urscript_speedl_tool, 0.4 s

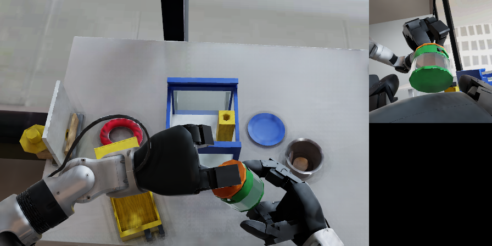R 87 619 229, -89 -44 12, 5 17 98, 80, tips -22 36 129, -23 129 123, -50 42 51. L 49 575 238, 71 63 31, 70 -63 -33, 25, tips -6 59 121, -2 94 123, 41 35 57. Camera 773, -1 87 49, 100 1 0

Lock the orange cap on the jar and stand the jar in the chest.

speedl(in_tool([-0.024, -0.001, -0.048, 0.01, 0.00, 0.00]), a=5) # right
rq_move(43) # right
set_thumb([0.000, 0.000, 0.000]) # right
set_index([0.000, 0.002, 0.000]) # right
set_middle([0.000, 0.000, 0.000]) # right
speedl(in_tool([-0.013, -0.037, -0.021, 0.24, 0.07, -0.12]), a=5) # left
rq_move(255) # left
set_thumb([0.000, 0.000, 0.000]) # left
set_index([0.000, 0.000, 0.000]) # left
set_middle([0.000, 0.000, 0.000]) # left
